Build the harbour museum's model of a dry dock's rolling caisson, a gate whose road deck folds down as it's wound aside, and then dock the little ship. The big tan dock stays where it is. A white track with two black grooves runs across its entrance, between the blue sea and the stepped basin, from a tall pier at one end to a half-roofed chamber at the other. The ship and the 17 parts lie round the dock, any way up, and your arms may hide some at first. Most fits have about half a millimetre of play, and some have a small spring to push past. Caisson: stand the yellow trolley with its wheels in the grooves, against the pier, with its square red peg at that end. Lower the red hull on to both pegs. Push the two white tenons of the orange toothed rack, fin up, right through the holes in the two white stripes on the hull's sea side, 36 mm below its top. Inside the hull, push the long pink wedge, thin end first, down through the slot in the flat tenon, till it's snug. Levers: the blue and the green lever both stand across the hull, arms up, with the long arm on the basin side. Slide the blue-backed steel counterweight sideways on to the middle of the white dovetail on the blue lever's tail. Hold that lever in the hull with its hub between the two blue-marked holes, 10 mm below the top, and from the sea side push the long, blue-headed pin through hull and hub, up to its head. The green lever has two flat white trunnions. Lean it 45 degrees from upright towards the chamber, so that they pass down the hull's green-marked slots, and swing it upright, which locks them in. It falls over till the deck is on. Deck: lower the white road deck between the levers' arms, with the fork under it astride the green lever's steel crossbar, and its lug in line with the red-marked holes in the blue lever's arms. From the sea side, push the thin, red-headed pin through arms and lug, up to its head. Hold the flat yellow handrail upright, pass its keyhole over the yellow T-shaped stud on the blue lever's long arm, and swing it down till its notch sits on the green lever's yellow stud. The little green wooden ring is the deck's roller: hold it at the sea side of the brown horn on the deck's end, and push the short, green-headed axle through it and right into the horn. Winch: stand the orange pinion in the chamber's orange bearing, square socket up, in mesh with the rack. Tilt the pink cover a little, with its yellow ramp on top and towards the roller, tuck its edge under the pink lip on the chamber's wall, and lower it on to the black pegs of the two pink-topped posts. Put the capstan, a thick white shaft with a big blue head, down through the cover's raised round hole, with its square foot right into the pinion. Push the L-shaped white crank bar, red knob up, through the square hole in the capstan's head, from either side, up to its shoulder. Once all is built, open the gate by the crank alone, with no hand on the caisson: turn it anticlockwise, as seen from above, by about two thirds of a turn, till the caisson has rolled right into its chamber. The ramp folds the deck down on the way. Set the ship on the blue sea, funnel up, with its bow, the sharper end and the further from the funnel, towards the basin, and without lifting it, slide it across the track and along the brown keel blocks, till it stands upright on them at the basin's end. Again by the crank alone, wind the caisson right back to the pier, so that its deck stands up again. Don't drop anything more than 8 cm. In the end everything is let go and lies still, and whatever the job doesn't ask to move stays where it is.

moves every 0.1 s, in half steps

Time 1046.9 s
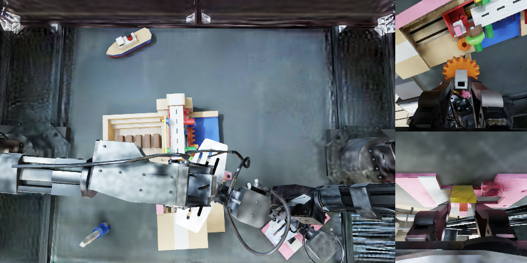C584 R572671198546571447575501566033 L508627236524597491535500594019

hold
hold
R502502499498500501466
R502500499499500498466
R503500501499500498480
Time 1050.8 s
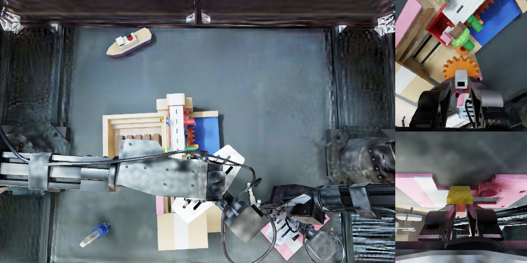C584 R572671198546571447575501566012 L508633236514598488568499573019

L494538502
L492538503
L493536504
L494538506
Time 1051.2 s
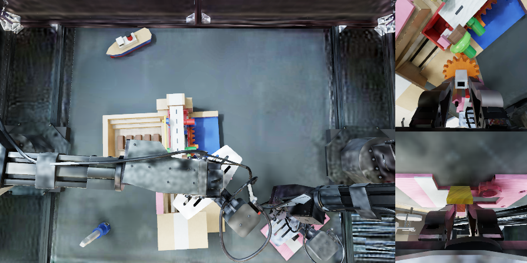C584 R572671198546571447575501566012 L508638236514598488569499573019

L494538506
L494538506
L496536506
L493528504
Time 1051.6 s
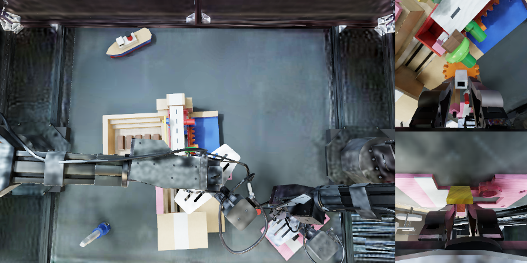C584 R572671198546571447575501566012 L508645237514598488569499573019

L495522504
L495520504
L494524502
L494518502
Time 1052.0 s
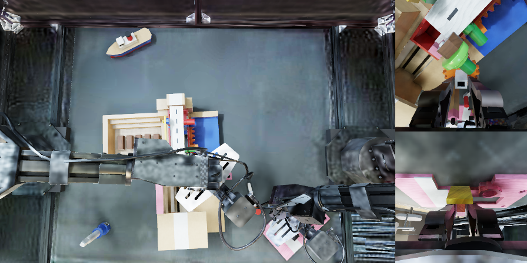C584 R572671198546571447575501566012 L509647237514598488568499573019

L494518502
L494518502
L495518504
L494514502
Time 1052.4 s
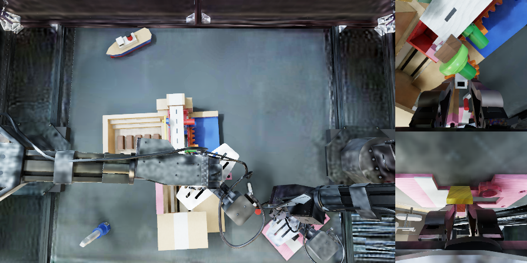C584 R572671198546571447575501566012 L509649238514598488569499573020

L494508502
L494506502
L494506502
L494506502
L494504502
L494504502
L494504502
L494504502
L494504502
L496504501
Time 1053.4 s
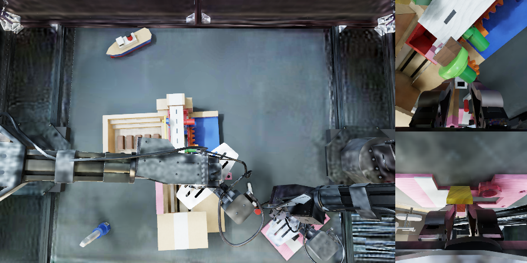C584 R572671198546571447575501566012 L508650238514598488569500573020

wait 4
L498502501
L497504499
L496504501
L498502501497500499490
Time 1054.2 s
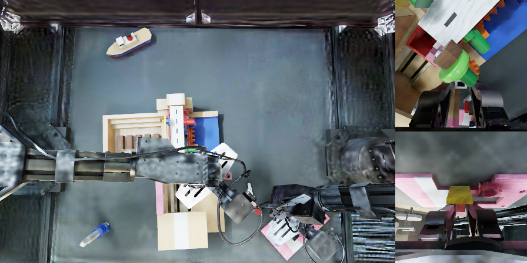C584 R572671198546571447575501566012 L508651238513598487569500573020

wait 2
L500494500
L499494498
L500494500
L502492499
L502492499
L502492499
L502492499
L502492499
L502492499
L502494499
L502494499
L502494499
L502494499
L502494499
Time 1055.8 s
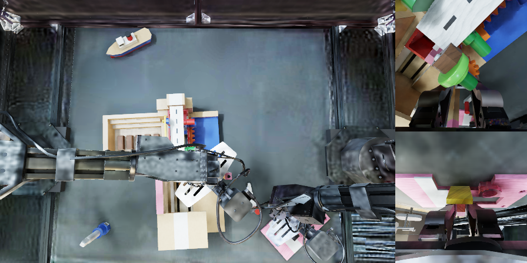C584 R572671198546571447575501566012 L508652238513598486569501573020

L502494499
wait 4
L500502500
L500504500
L497504499
L497506499
L498506501
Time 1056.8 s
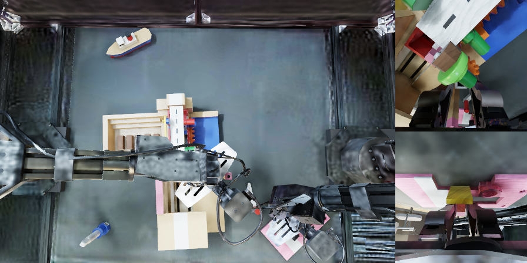C584 R572671198546571447575501566012 L508651238514598486569500573020

L496510501
L496508501
L496512501
L496512499
L496512499
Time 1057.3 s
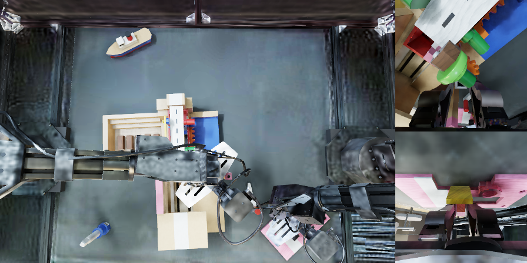C584 R572671198546571447575501566012 L509651238515598486568500573020

L494512500
L494512500
L494512500
L494512500
L494512500
L494512500
L496510499
L496510499
L496510499
L496510499
L496510499
L496510499
L496508499
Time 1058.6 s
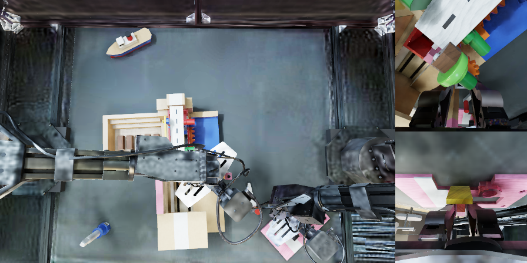C584 R572671198546571447575501566012 L508652238515598486568500573020

L497508499
L497508499
L498506501
L498506501
L498506501
L498506501
L498506501
L498506501
L498506501
L498504501
L497506499
L500506500
L498506501
hold
L499504503501504502490
L499500504501508502490
L499500503501508502490
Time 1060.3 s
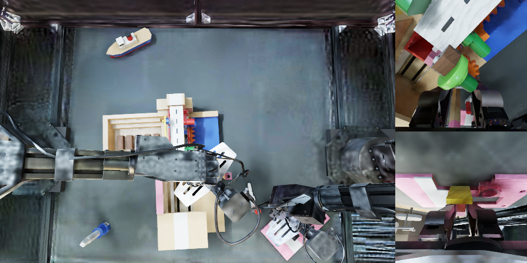C584 R572671198546571447575501566012 L508652238514598486571500571020

hold
L500500500
L500500500
L501502497
L501502496501498502490
L503502495500494500490
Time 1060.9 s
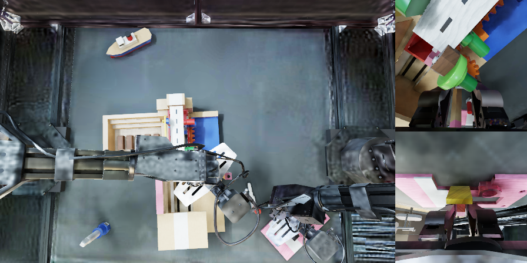C584 R572671198546571447575501566012 L507652238513598486572500570020

L505500496500490500490
L503502497500490500490
L506502498501490497490
L504502501502490499490
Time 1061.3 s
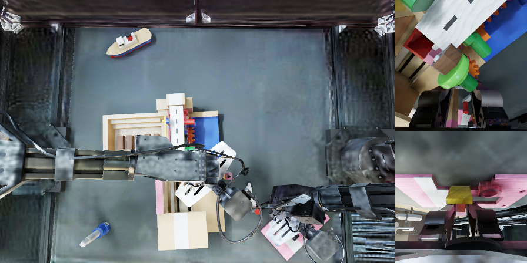C584 R572671198546571447575501566012 L508652238515598487567500574020

L503502501500492500490
hold
L498502501
L498500501501500502490
L496502501501502502490
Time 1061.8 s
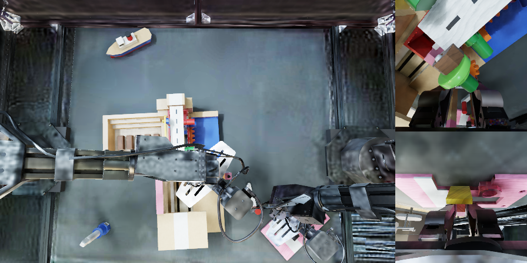C584 R572671198546571447575501566012 L508652238515598487566500575020

L496500501501506502490
L497500499501508502490
L497500499501506502490
hold
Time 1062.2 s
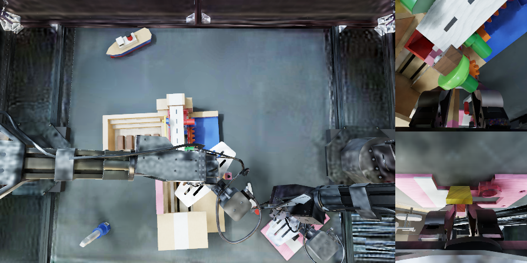C584 R572671198546571447575501566012 L508652238514598487568500573020

hold
hold
hold
hold
hold
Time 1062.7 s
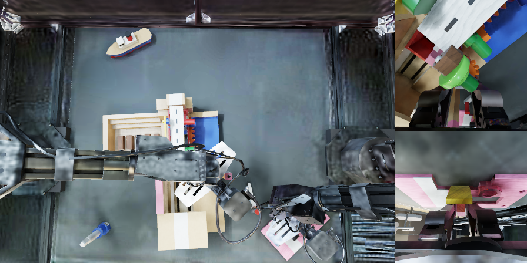C584 R572671198546571447575501566012 L507652238513598487569501573020

hold
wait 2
L502502499500504500490
L501502497500508500490
L501502496500510500490
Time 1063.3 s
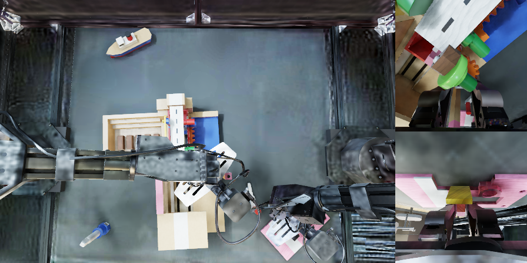C584 R572671198546571447575501566012 L507652238513598487571500571020

L501502496500510500490
L503502495499510498490
L504500492499510498490
L505502496497508499490
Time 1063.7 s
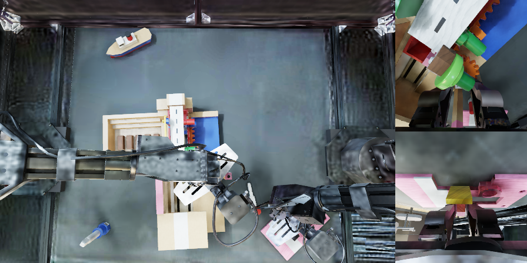C584 R572671198546571447575501566012 L508652238512598486575500566020

L505502496497506499490
L504500499
hold
L501498504
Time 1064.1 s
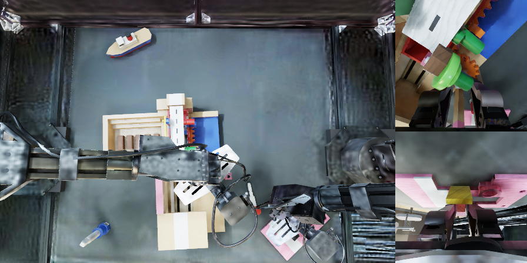C584 R572671198546571447575501566012 L508653238512598485577500564020

L500498506
L497498505500498500490
L497498503500494500490
L496498501500492500490
